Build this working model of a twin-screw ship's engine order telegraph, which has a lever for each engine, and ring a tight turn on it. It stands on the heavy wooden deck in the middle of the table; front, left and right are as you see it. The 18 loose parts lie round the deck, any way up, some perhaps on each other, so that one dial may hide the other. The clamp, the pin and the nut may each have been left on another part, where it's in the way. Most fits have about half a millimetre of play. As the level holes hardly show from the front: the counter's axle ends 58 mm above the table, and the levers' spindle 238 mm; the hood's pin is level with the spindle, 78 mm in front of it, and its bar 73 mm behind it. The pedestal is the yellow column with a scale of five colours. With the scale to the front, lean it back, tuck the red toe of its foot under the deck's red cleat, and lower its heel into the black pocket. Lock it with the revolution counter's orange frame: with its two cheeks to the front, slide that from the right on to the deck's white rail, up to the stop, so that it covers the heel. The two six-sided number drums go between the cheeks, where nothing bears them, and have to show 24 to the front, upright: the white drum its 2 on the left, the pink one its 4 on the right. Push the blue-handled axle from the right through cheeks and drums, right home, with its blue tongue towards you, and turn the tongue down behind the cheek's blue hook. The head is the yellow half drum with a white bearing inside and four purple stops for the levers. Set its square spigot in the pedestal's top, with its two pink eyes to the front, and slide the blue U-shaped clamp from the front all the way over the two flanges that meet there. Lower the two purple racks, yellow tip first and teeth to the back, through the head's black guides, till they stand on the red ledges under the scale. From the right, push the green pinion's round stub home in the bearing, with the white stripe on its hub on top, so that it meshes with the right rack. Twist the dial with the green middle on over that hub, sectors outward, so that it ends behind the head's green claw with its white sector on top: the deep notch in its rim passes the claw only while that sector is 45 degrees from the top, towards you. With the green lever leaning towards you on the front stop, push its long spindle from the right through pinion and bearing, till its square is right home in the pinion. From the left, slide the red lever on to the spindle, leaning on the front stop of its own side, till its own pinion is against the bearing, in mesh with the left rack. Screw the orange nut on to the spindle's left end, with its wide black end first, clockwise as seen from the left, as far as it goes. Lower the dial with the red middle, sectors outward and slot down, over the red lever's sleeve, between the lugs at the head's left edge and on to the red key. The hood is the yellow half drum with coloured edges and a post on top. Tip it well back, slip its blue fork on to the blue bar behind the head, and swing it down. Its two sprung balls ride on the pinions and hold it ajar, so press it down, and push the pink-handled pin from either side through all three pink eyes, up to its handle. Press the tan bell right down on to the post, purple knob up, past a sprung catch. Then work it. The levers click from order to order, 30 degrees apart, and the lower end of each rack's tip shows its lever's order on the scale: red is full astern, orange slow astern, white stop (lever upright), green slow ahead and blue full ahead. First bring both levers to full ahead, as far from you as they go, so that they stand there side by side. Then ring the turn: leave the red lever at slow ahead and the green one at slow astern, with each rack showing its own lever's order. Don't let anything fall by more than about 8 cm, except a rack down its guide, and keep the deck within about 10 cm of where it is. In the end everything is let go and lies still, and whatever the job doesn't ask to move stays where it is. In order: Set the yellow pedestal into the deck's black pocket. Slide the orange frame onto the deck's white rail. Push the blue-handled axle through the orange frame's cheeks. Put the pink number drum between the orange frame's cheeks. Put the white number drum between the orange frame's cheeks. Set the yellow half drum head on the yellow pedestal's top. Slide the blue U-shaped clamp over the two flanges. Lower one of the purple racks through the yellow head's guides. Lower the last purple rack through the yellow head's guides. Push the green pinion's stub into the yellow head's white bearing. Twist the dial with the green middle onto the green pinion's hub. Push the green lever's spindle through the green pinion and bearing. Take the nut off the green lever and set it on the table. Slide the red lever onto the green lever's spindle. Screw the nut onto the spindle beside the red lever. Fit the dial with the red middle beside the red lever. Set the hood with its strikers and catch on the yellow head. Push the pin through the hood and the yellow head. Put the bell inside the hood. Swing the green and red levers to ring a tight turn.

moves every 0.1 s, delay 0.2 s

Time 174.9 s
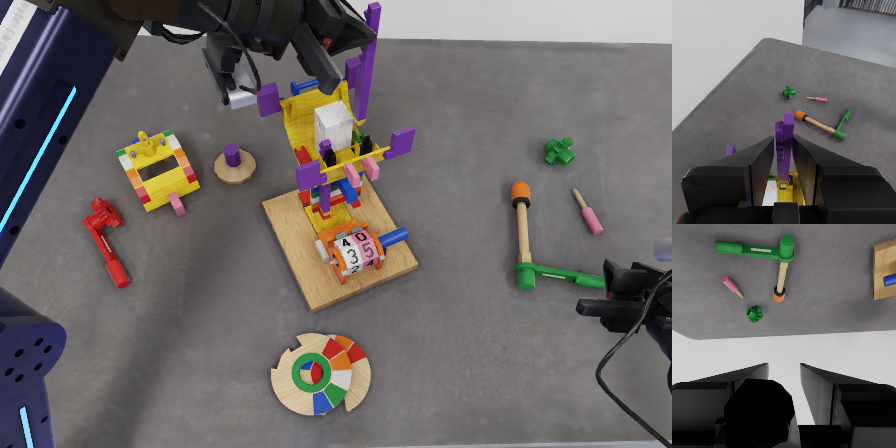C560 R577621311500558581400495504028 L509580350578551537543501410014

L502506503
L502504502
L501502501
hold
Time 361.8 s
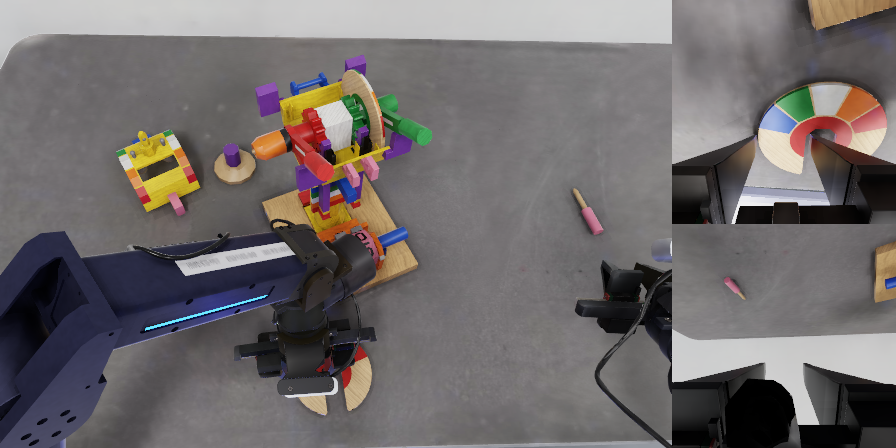C560 R577621310501559581400496504034 L494676294504597476599500516043

L498503500500500501461
L498502500500500501461
L498495500
L498487500
L498474499
L500463499
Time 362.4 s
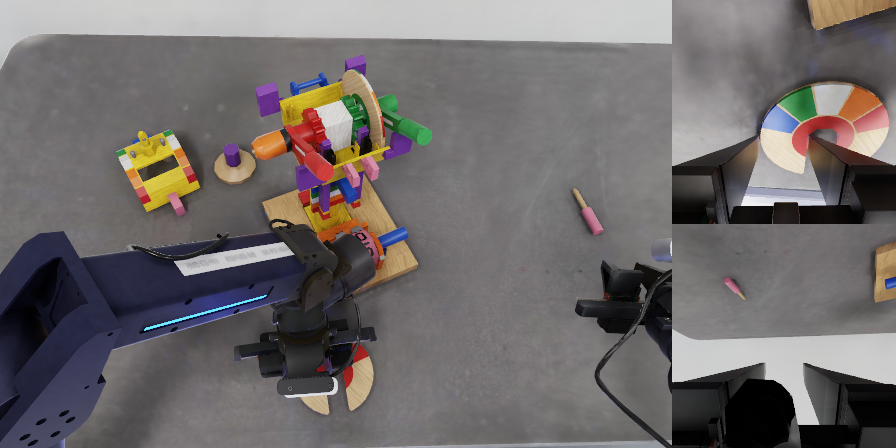C560 R577621310501559581400496504034 L493675294504597475599500516040

L502471500
L501486499
L501495499
L502495500
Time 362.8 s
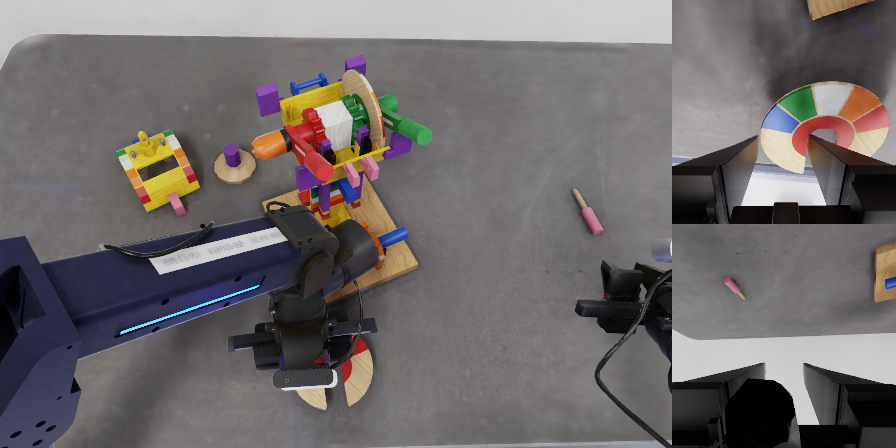C560 R577621310501559581400496504034 L493667294503597475599501516040

L502495500
L502495500
L502495500
L502496500
L502498500
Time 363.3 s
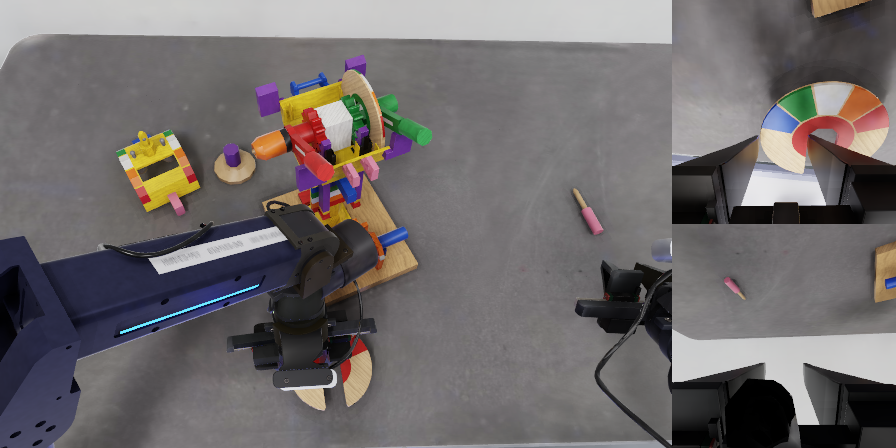C560 R577621310501559581400496504034 L493667294502597475599502516040

hold
hold
hold
L501500499505504497490
L501501500511509495490
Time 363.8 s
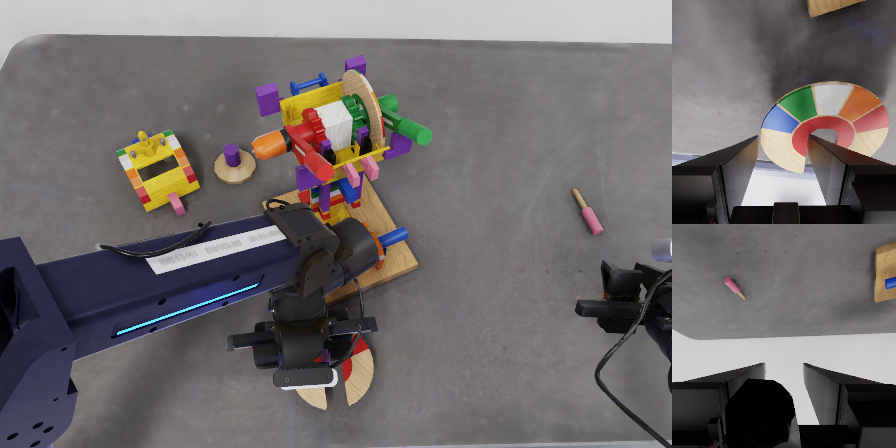C560 R577621310501559581400496504034 L493666294503597475599501516040

L501502502515512493490
L502502504516512493490
L502501505516512493490
L502501505517512493490
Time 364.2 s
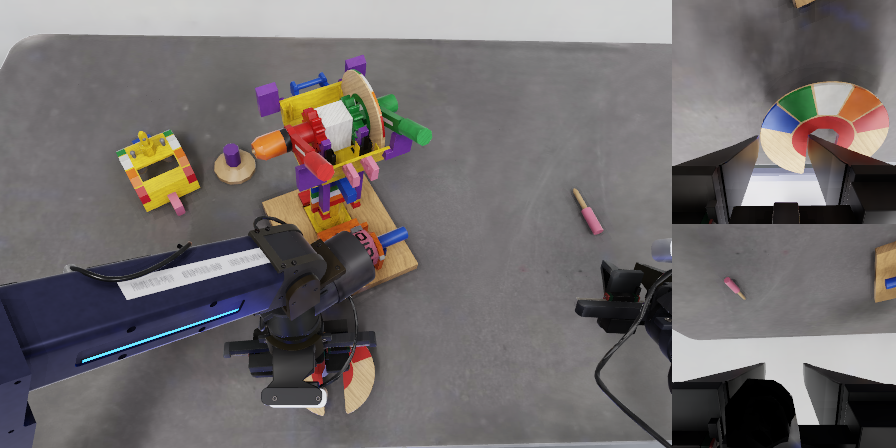C560 R577621310501559581400496504034 L493666292508599486600493506040

L502500505517511494490
L503499506517511494490
L503498506518511493490
L502497505518511493490
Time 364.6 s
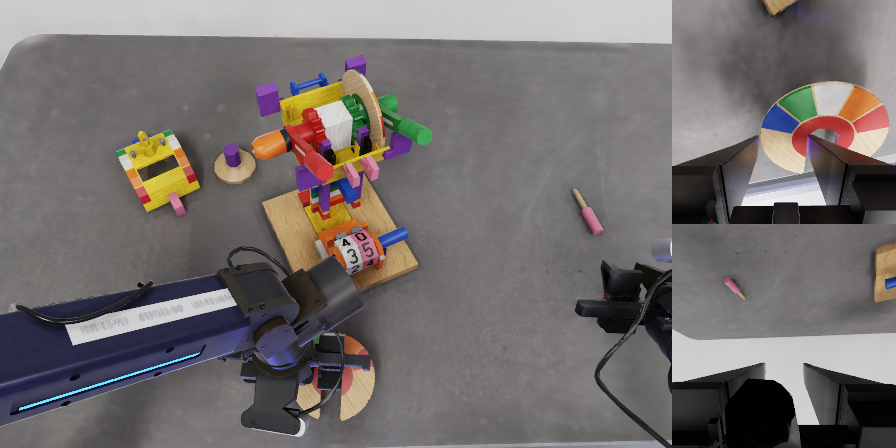C560 R577621310501559581400496504034 L493666292515599502598485490040

L502495505519510493490
L502495506519509493490
R486504507500495503487 L502494506517508493490
R473508514499489506487 L502494505516507494490
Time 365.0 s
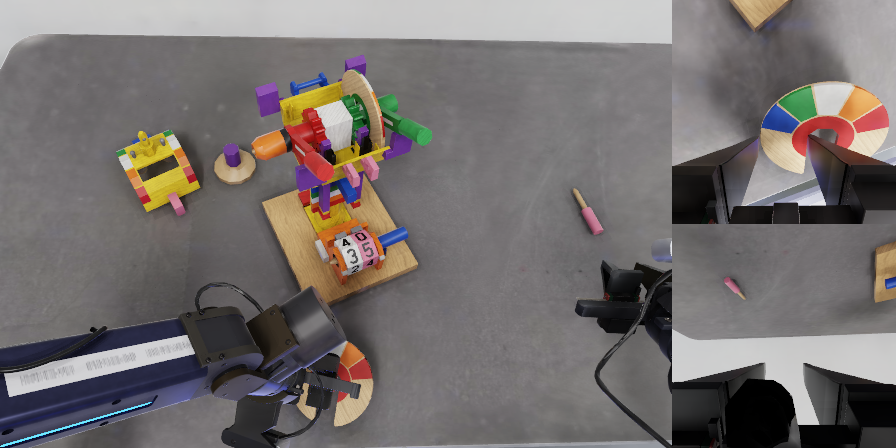C560 R577621310501559581400496504034 L493665292525595519594481473040

R472509515499489507492 L502494505514506495490
R470510511499489508500 L500494505514505495490
R466511508498488509500 L500493505515505494490
R470510506498489508500 L500493504514505495490
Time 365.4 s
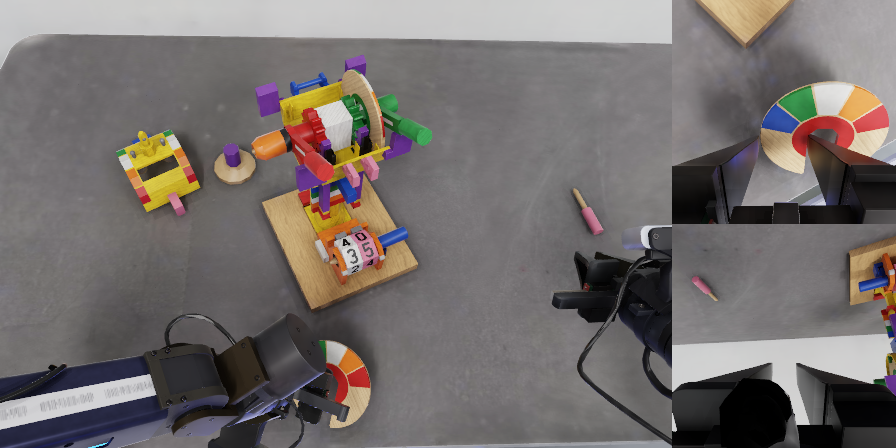C560 R568623315488559580401490492021 L492664292533589531590480461040

R469510503498489508500 L500492504514504495490
R465511501498488508500 L499491504515504494490
R469510500498489507500 L499492504514503494490
R470509496497489507500 L501493505509501496490
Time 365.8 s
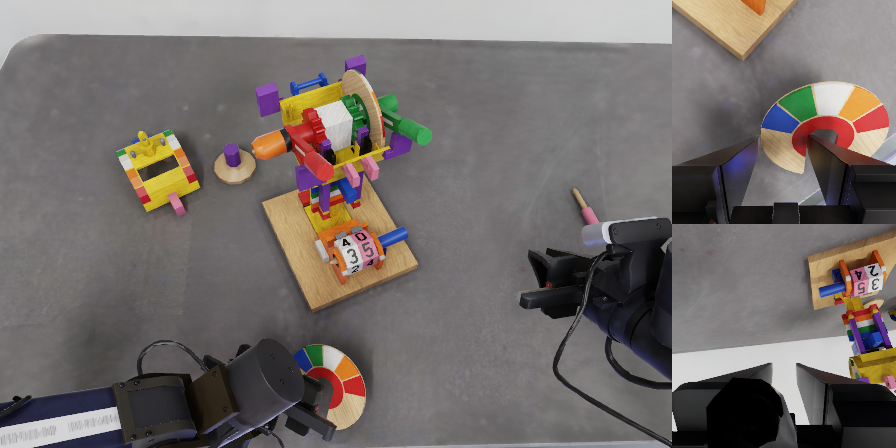C560 R556627317470559575405481477021 L491662291541582541586481452040

R466510493496488508500 L502494506505500498490
R471510493496489507500 L501496505503499499490
R471510491496489508500 L501496505503499499490
R467510488496488508500 L501496505503499499490
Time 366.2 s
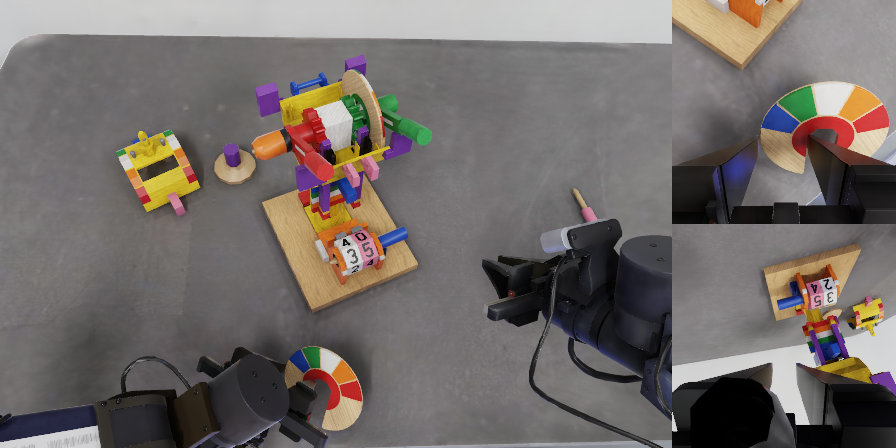C560 R544630315454558567411471464021 L491661291545577545584482448040

R472509489496489507500 L501496505503499499490
R473509487496490506500 L501497504
R470510484495488507500 L500498503
R473510485495489506500
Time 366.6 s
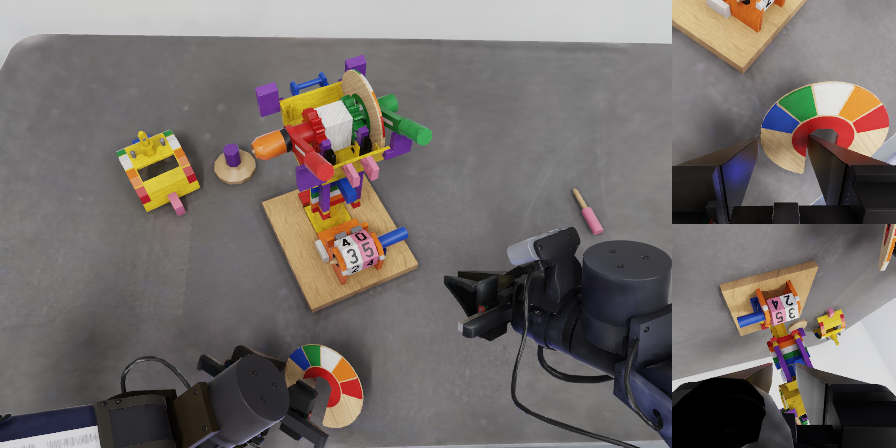C560 R533633311440556557420462453021 L491661292545576547584482448040

R473510484495489506500
R470511482494488505500
R474511483494489505500
R473512485494490503500
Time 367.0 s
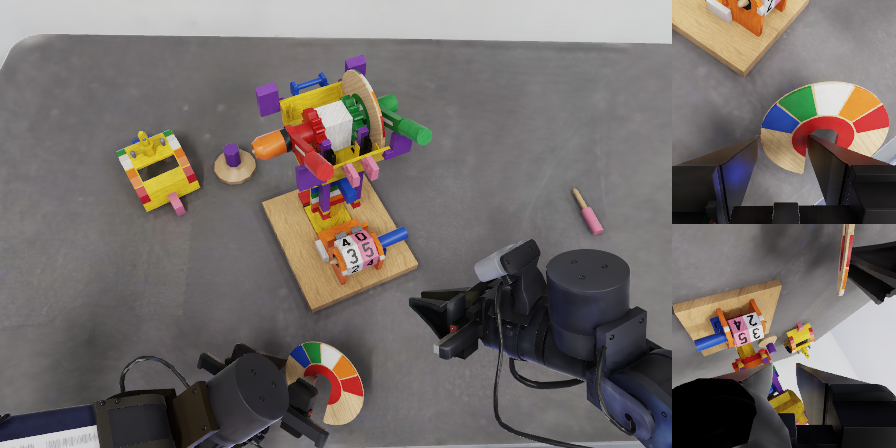C560 R523637305428554544431453445021 L491660292545576548584482448040

R471514486494489502500
R472514486494489502500
R476513490495492501500
R480512493497495500500
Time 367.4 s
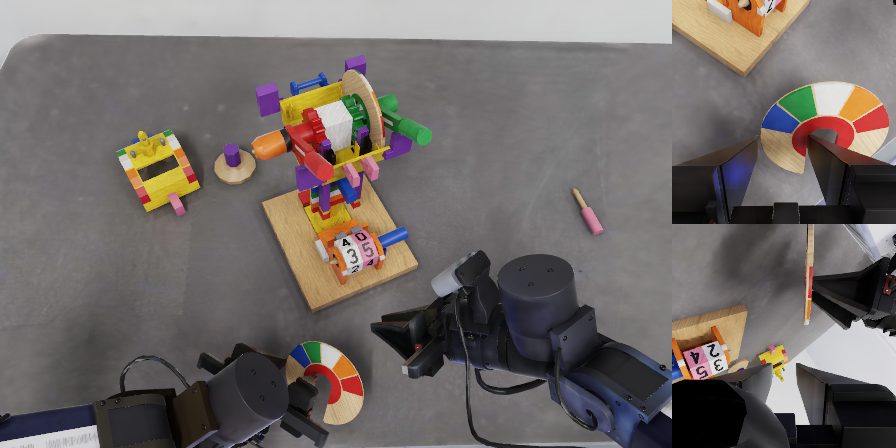C560 R513641300422554531440447440021 L491660292545575548584482449040

R485511495498496499500
R488509498499498499500
R491508499498498499500
R492506500
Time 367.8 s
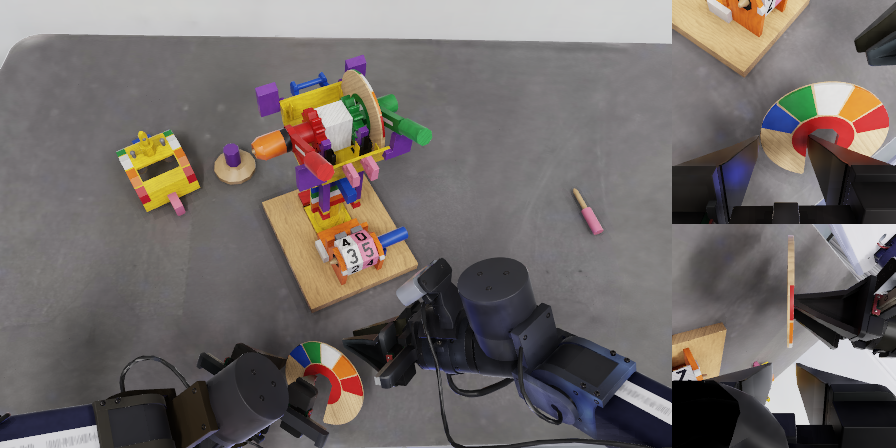C560 R505645297419555520446444437021 L491660292545576548584482449040

R493505499499498500500
R493504498
R493504498499498499500
R493504498
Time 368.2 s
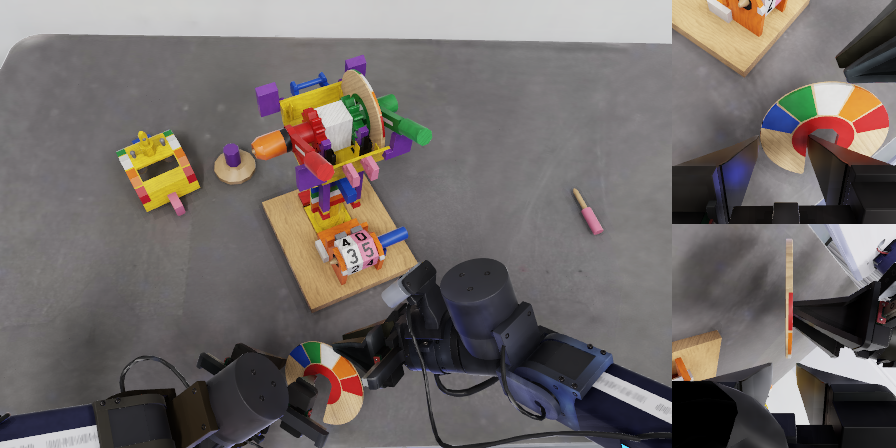C560 R502648296419556518447443437021 L491660292545576548584482449040

R496504499
R499503500
R500502501
R500503501
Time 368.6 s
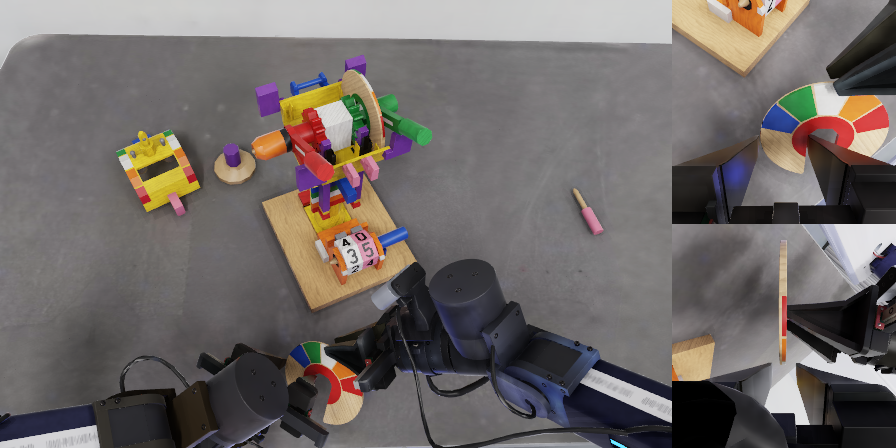C560 R500648296419556516448443437021 L491660292545576548584482449040

R500503500
R500502500
hold
hold
hold
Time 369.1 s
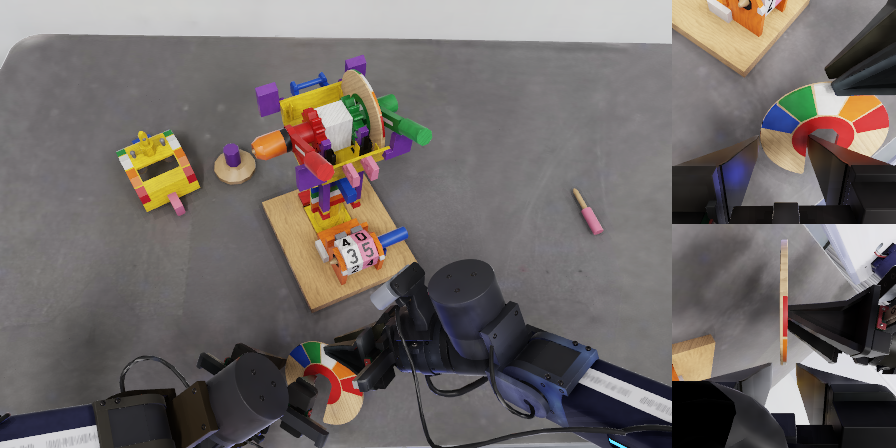C560 R500648296419556516448443437021 L491660292545576548584482449040

R494505501
R490507502
R489506503
R490503503
R491503503500500502500
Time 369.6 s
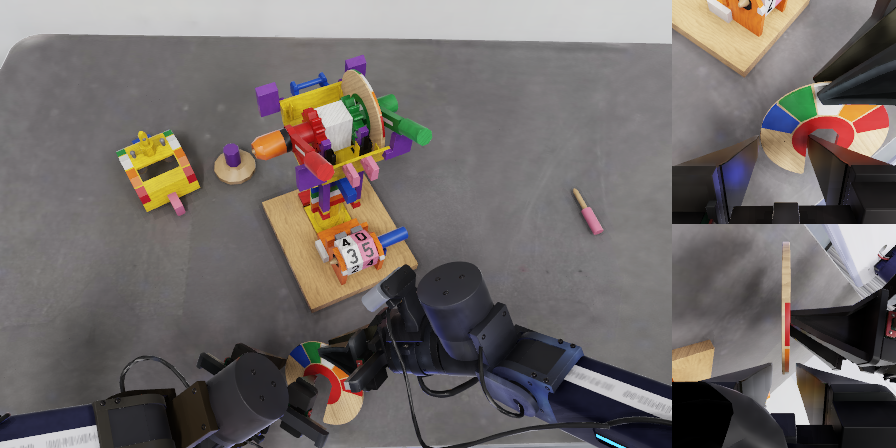C560 R498651296420557515447443437021 L491660292545576548584482449040

R492502503
R494501502
R494502501
R493502502
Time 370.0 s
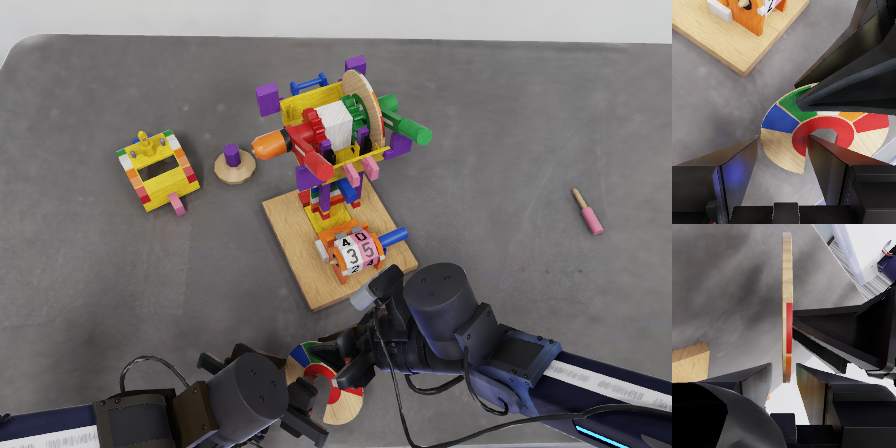C560 R495653297419557515448442437021 L491660292545576548584482449040

R494502502
R497500502
R499499501
R499499501500501500479
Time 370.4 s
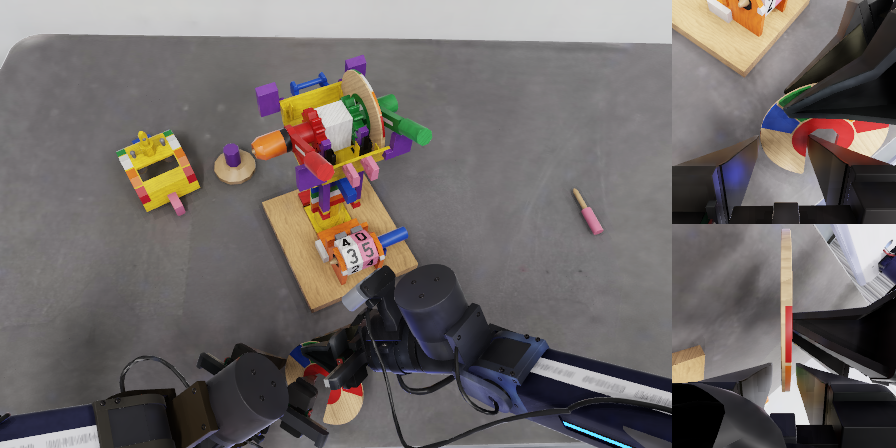C560 R493654297419556515448442437021 L491660292545576548584482449040

R499499501500501500479
R499499501500500500491
hold
hold
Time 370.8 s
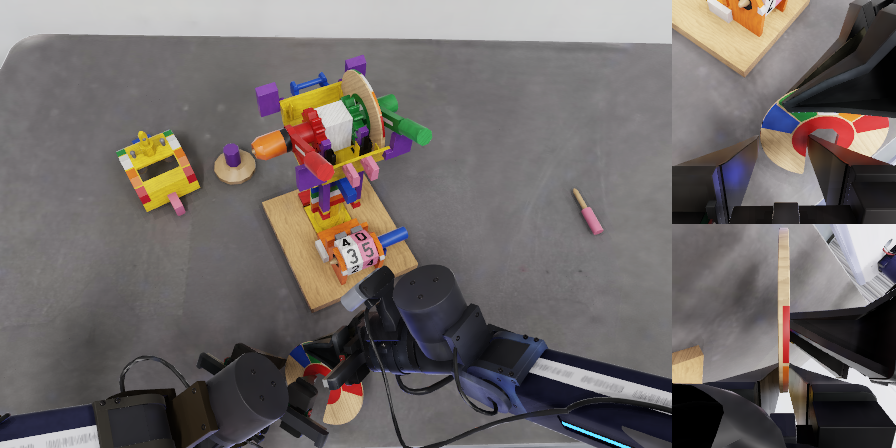C560 R493654297419556515448442437005 L491660292545576548584482449041

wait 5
L501500499500500500520
L501500499500500500520
L500500500500500500517
hold
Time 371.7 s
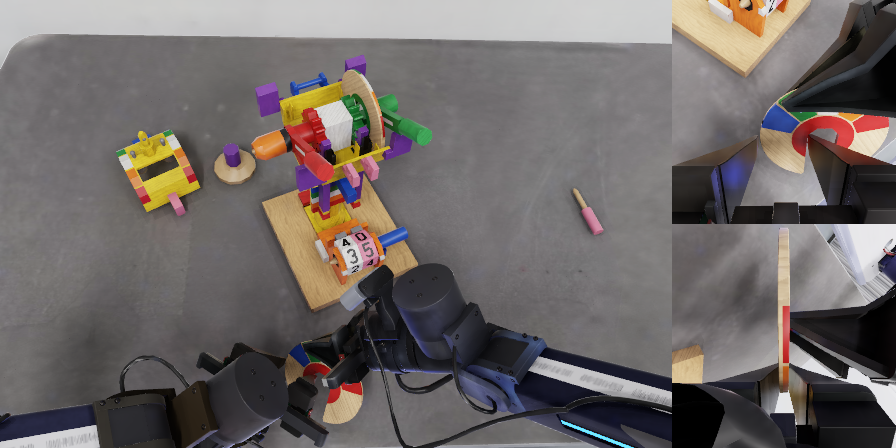C560 R493654297419556515448442437005 L491660292545576548584483449049

R500500498
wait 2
L496493496
L492487491
L489484488
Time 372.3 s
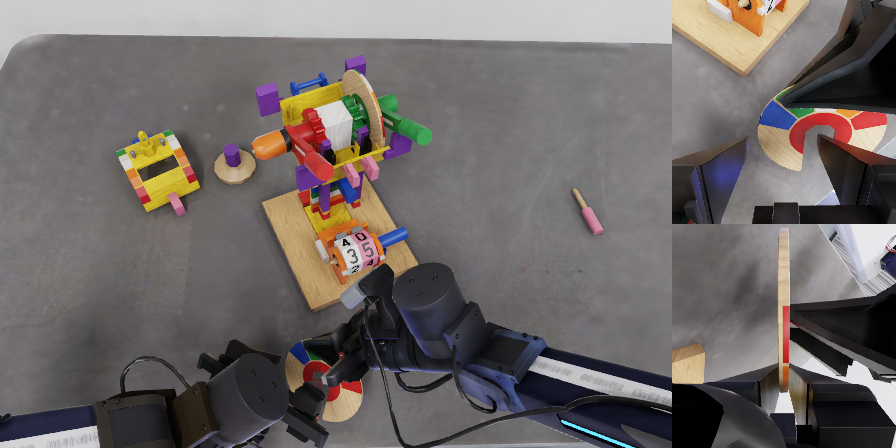C560 R493654298419556516448442438005 L491660292545575548584482448058

L488484488
L491491493
L495497498
L493498506497493498500
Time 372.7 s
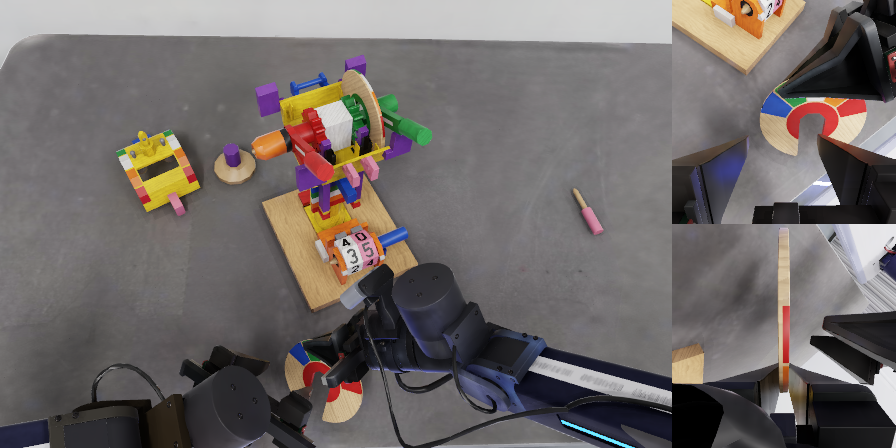C560 R493653298419556515448442437005 L488654288546575548583482448058

L490494514494487494500
L488492517493483491500
L488491516493483491500
L487492515493483491500
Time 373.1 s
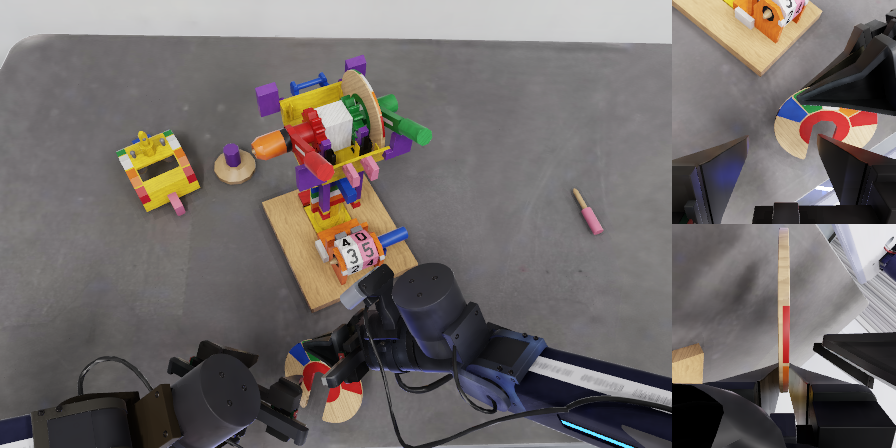C560 R493653297419556515448442437005 L485652292544575550588477458058

L486491515492483490500
L486492514492484490500
L486491513493484490500
L486491512494484490500
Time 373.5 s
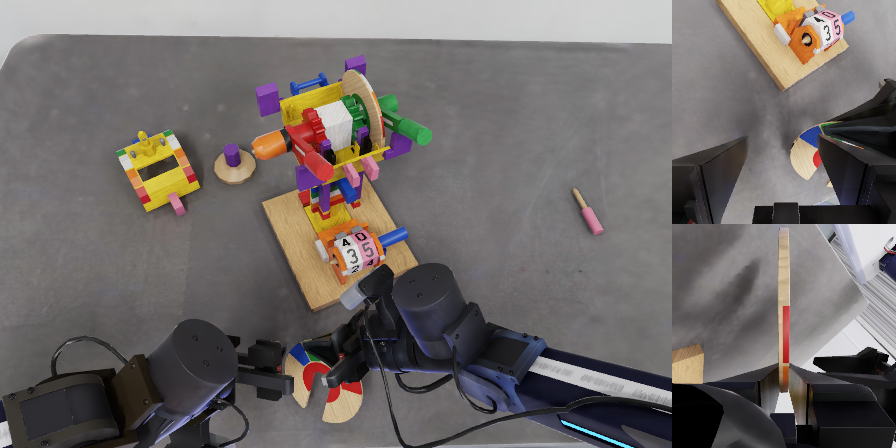C560 R493653297419556515448442437005 L480649298540574554591464481058

L485491513494483489500
L485491513494483489500
L485491512494483489500
R498485501502500503496 L486492509494486490500
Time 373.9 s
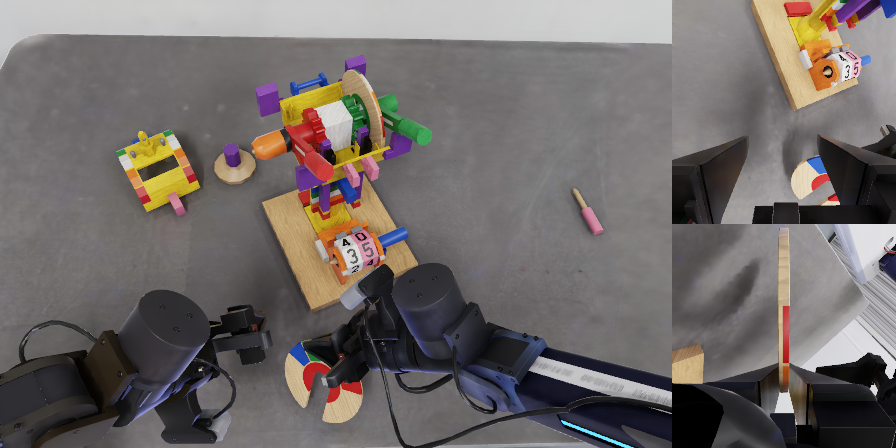C560 R493653297419556515448442437005 L473646304537573558588452503058

R496470501504500505496 L488493507495488491500
R494460502505500507496 L490493506496489492500
R496474502503501504496 L495495503497493494500
R495477505503502502496 L494495503497493494500
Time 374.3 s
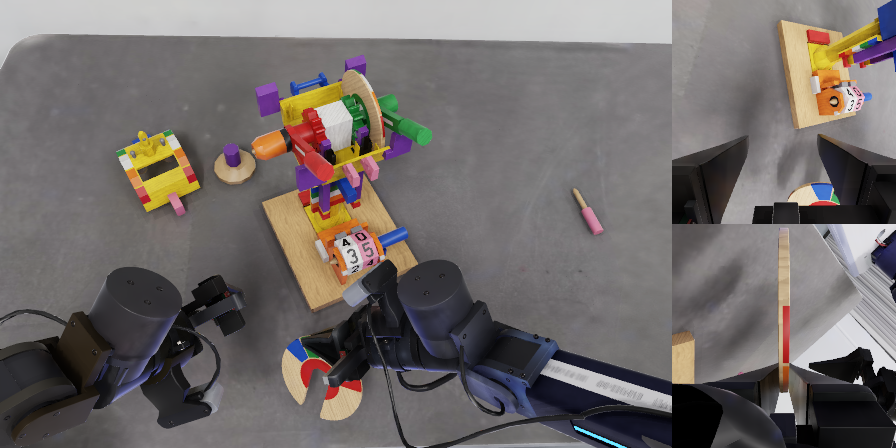C560 R492647297417552517451442435005 L468644308534572560580444522058

R494471508504502501496 L492494504497491493500
R492461512506503502496 L489493506497489492500
R492462512507503501496 L489493505497489492500
R493464513507504500496 L489493505497489492500
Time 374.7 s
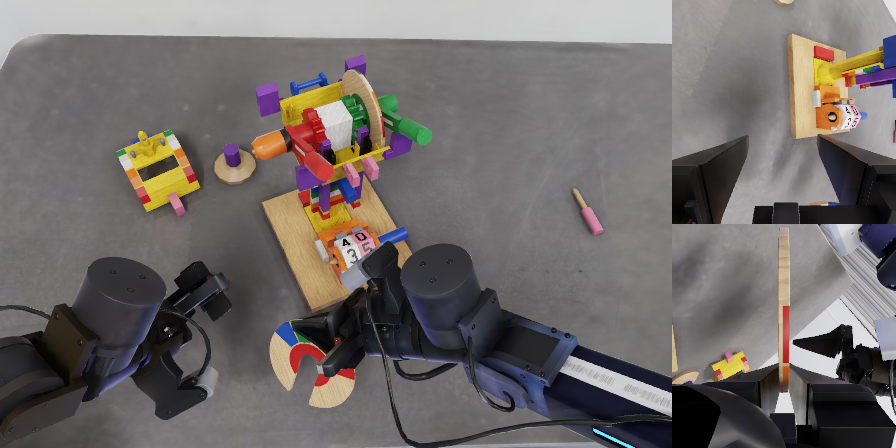C560 R490636299415548520452443433005 L464642310532572562573439532058

R494464514507504500496 L489492505497489491500
R497477510505503500496 L494495503498493494500
R497478510505504499496 L494495502498494494500
R497473514505505498496 L491494503498492493500
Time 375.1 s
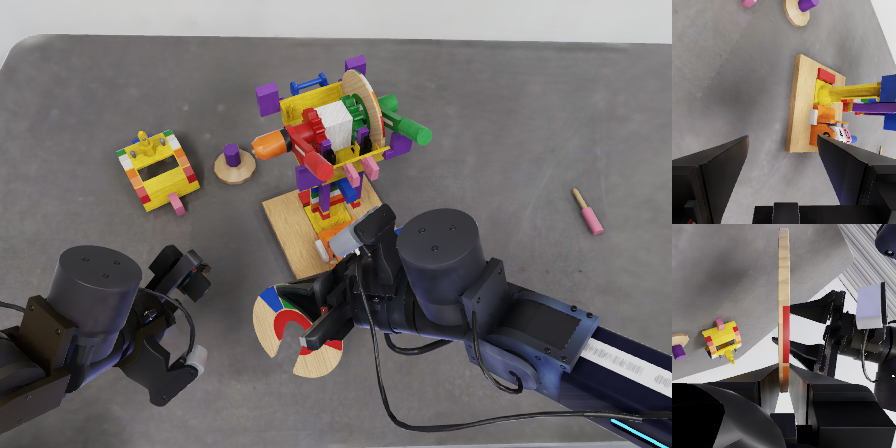C560 R487622303415545527451448430005 L460640312529571564562435544058

R495463518507506499496 L489492504498490491500
R497479513505504498496 L494494502499493493500
R498481513505505497496 L494494501498493493500
R498476517505506496496 L492494502498491492500
